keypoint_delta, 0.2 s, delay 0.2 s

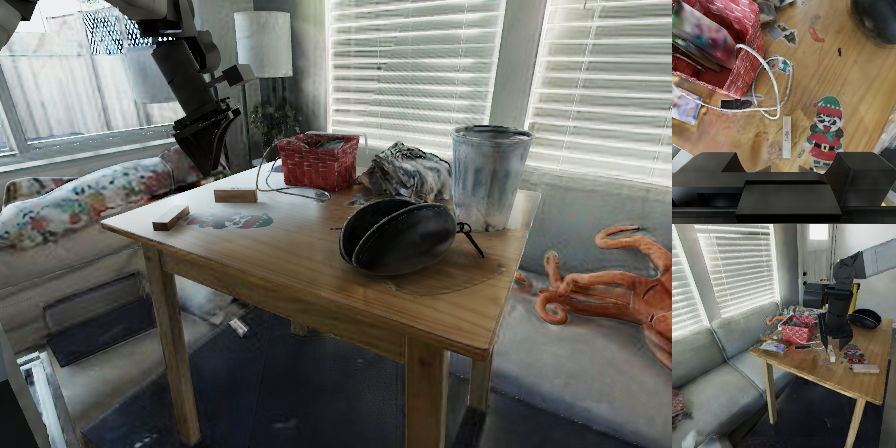R -229 181 673, 41 91 -3, -2 -2 -100, 41. Camera 244, 0 40 92, 100 1 0

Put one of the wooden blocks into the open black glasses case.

R533526496501498495500499504
